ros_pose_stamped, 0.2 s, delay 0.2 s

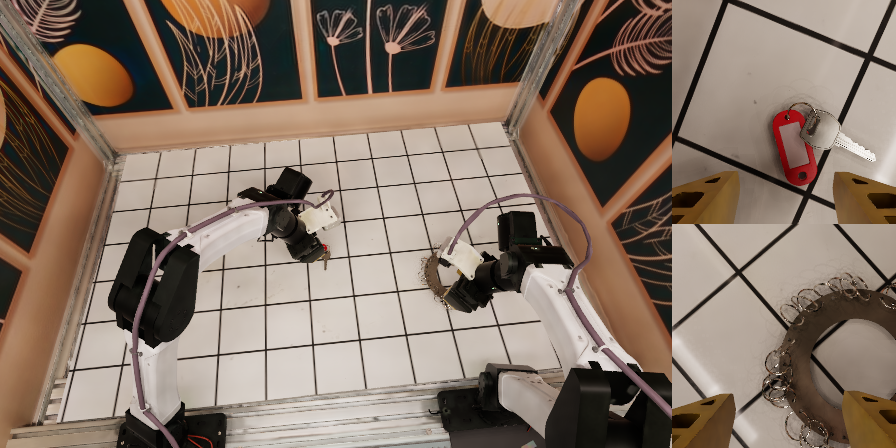R 223 -273 87, 30 35 -88, 77 -64 1, 53. L 373 20 46, 17 -34 -93, -91 -40 -2, 43. Camera -97 -19 860, 54 -2 -84, -9 -100 -3
right_pose: {position: {x: 0.2231, y: -0.2731, z: 0.0873}, orientation: {x: -0.877, y: -0.415, z: -0.220, w: 0.098}}
right_gripper: {position: 0.0533}
left_pose: {position: {x: 0.3726, y: 0.0199, z: 0.0457}, orientation: {x: 0.821, y: -0.538, z: 0.168, w: 0.096}}
left_gripper: {position: 0.0426}

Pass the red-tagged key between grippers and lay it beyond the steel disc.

right_pose: {position: {x: 0.2293, y: -0.2726, z: 0.1048}, orientation: {x: -0.870, y: -0.417, z: -0.247, w: 0.092}}
right_gripper: {position: 0.0540}
left_pose: {position: {x: 0.3627, y: 0.0266, z: 0.0147}, orientation: {x: 0.825, y: -0.542, z: 0.131, w: 0.095}}
left_gripper: {position: 0.0422}
